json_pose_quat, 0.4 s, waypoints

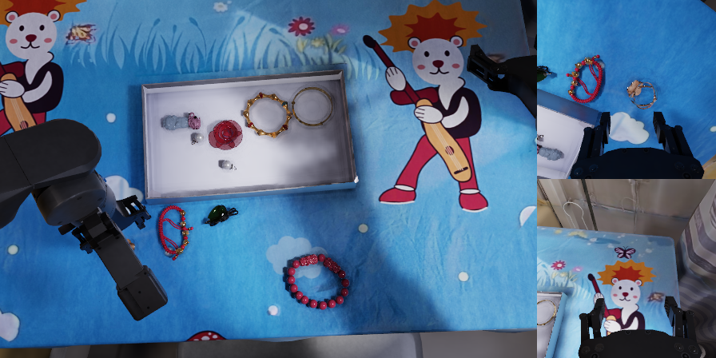R 476 -239 213, 82 8 -56, 12 -99 3, 72. L 296 251 69, 0 0 -100, -49 87 0, 49. Camera 115 59 906, 29 -1 -96, -3 -100 0
{"right": {"position": [0.476, -0.239, 0.213], "rotation": [0.015, -0.882, -0.059, -0.467], "gripper": 0.072}, "left": {"position": [0.296, 0.251, 0.069], "rotation": [0.001, -0.256, 0.967, 0.001], "gripper": 0.049}}

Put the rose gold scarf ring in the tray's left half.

{"left": {"position": [0.280, 0.262, 0.068], "rotation": [-0.002, -0.250, 0.968, -0.001], "gripper": 0.048}}
